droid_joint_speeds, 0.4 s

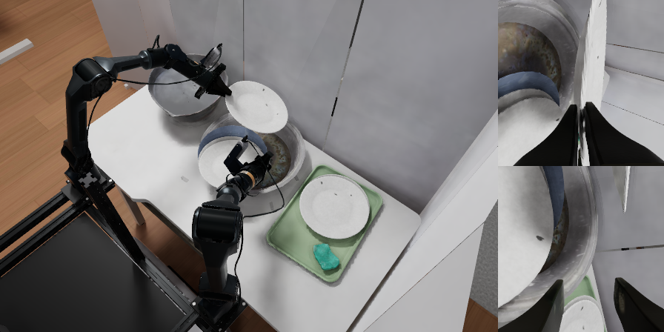R joints 33 90 -36 49 -28 -106, 371 -143 177, 84 17 -51, 54 -22 81, 41. L joints -5 113 -87 -61 49 -8, 480 112 234, 41 -70 -58, 40 -44 81, 6. Camera -173 -561 1198, 42 37 -83, 66 -75 0

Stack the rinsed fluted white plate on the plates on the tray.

[0.23, 0.11, -0.08, 0.14, -0.27, -0.05, 0.60, -0.13, 0.24, -0.14, -0.25, 0.02, 0.31, 1.00]
